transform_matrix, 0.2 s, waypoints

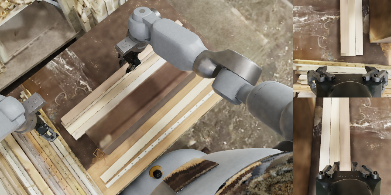R 521 -94 62, 1 32 -95, 98 17 7, 30. L 462 244 134, 2 -14 -99, -99 -16 0, 102. Camera 113 60 1246, 22 -14 -97, -54 -84 0
right matrix: -0.182 0.983 0.011 0.521 0.931 0.168 0.325 -0.094 0.318 0.069 -0.946 0.062; gripper: 0.030
left matrix: 0.162 -0.987 0.022 0.462 -0.977 -0.163 -0.135 0.244 0.137 0.000 -0.991 0.134; gripper: 0.102

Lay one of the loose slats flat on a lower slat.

right matrix: -0.181 0.983 0.012 0.519 0.932 0.168 0.321 -0.084 0.314 0.069 -0.947 0.058; gripper: 0.000
left matrix: 0.168 -0.985 0.029 0.462 -0.978 -0.170 -0.122 0.244 0.125 -0.008 -0.992 0.135
